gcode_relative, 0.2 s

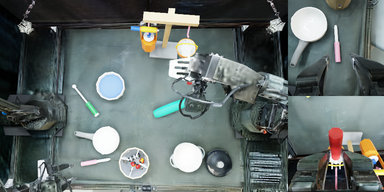R 151 -134 273, 23 -1 -97, 8 100 0, 17. L -213 281 133, 10 -59 -80, -98 -18 1, 36. Camera -3 -5 843, 11 3 -99, 1 -100 -3

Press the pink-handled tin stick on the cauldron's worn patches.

T1 G91 G1 X7.7 Y-0.4 Z2.4 A0.0 B0.0 C0.0 S0.0
T2 G91 G1 X0.0 Y0.0 Z0.0 A0.0 B0.0 C0.0 S36.1
